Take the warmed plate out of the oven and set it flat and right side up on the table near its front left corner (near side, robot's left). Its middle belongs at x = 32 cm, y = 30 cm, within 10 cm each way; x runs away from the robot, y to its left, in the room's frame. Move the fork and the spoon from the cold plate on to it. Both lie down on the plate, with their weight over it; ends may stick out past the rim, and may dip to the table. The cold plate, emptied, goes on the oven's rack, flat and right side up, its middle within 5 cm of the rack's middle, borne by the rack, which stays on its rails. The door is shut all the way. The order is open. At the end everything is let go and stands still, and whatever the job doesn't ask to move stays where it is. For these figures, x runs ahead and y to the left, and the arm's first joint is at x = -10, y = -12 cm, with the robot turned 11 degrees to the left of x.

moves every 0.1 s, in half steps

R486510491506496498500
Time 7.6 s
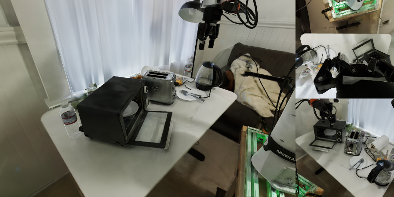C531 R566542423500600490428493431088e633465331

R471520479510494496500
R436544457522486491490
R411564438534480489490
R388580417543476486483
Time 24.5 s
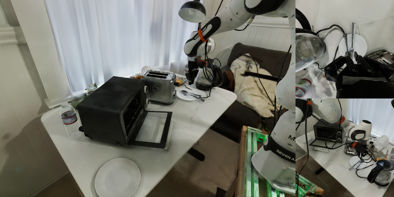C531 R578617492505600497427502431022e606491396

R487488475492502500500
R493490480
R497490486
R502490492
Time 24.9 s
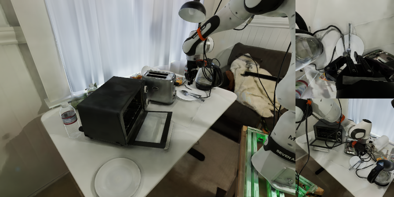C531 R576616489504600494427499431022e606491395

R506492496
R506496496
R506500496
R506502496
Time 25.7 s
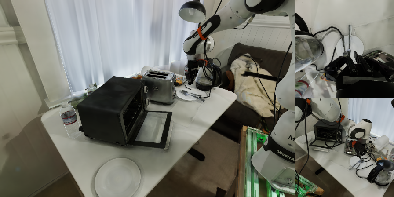C531 R577616489505600494427499432022e606490395

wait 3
R498502504
R498502504
R498502504
R498502504
R506520498502498500500
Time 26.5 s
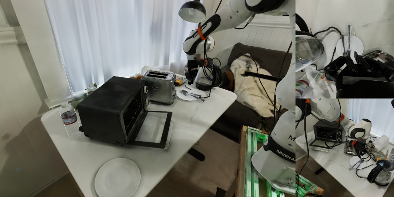C531 R577615489505600494427499432022e606490394

R512538492
R521574481500492500500
R529604473500490500500
R525618479500488500500
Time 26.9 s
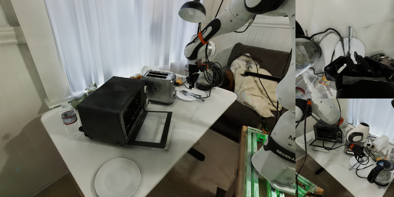C531 R580624485504600495427500431022e606491395

R521622487500488500500
R512598500500490500500
R506574508500490500500
R502544512500492500500
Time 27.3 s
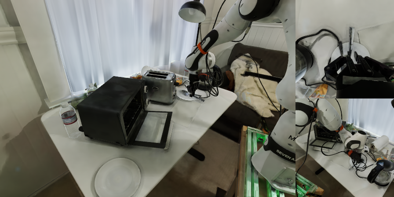C531 R581638482504600494428499431022e605496400

R501522516500492498500
R501512518500492498500
R501508518500492498500
R501508518500492498500
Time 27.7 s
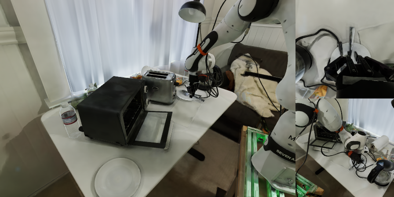C531 R582639482504600494428499430022e605497400

R501508518500492498500
R501510514500494500500
R500510510
R500508504
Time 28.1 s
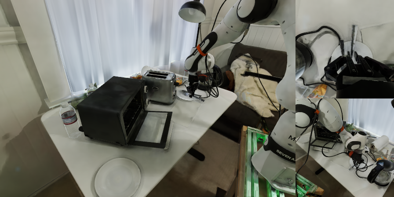C531 R581639484505600495430500428022e605498401

R502504502
hold
hold
R500496496
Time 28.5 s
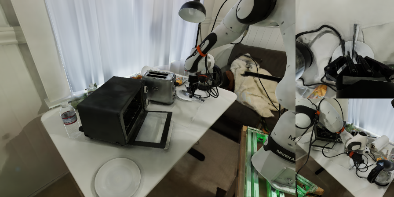C531 R582640485505600495431500428022e605499402

R498496496
R498496494
R498496494
R498496496
R500496496
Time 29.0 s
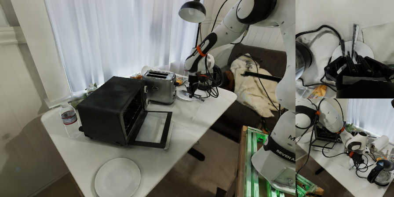C531 R582640484505600495431499428022e605499402

R500496498
hold
hold
hold
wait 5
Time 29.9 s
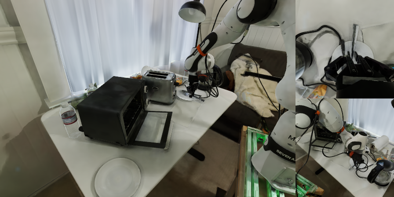C531 R582640484504600495431499428022e605499402

hold
hold
R500502496500500500479
R500502498500500500479
R500502498500500500481
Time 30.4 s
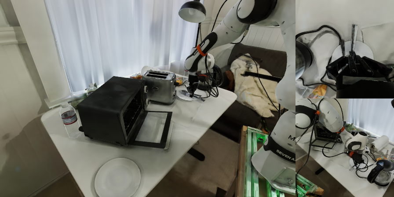C531 R582640484504600495431499428009e605499402

R500502498500500500492
R500502498500500500492
R500502498500500500492
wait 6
R500482498
R500462498
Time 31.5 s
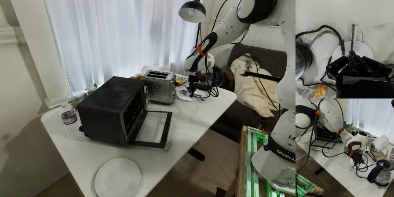C531 R582639484504600495431499428009e606498401

R505420486
R509382474500502498492
R519372429500506498492
R529376389498510498492
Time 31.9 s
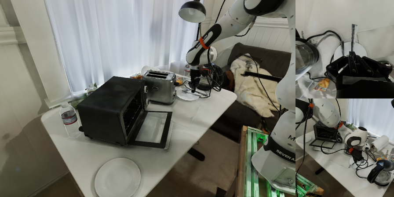C531 R583627481506600494430500428009e607490394

R516408345498508498492
R498434318
R466458309500498500492
R442470314504494502492
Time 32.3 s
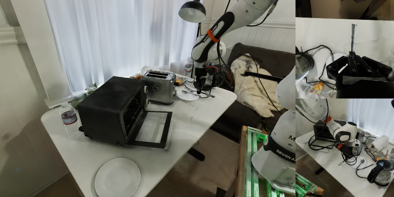C531 R583618456508599491431499428009e608477378

R421478325506488502492
R413482335506486504492
R407484344508484504492
R406486352508484504492
